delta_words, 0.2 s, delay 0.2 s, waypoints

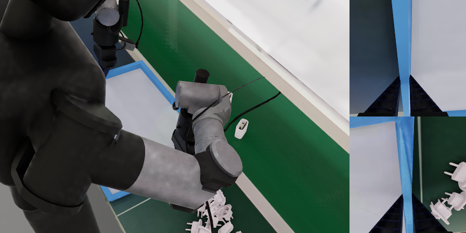R 18 932 614, -12 99 -4, 44 1 -90, 17. L -260 925 1012, -13 99 -5, 44 1 -90, 18. Camera 955, 0 75 66, 100 0 0

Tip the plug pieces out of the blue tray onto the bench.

R left 3 down 2 near 3 tipaway 0 close 17 L left 3 down 2 near 1 tipaway 0 close 18
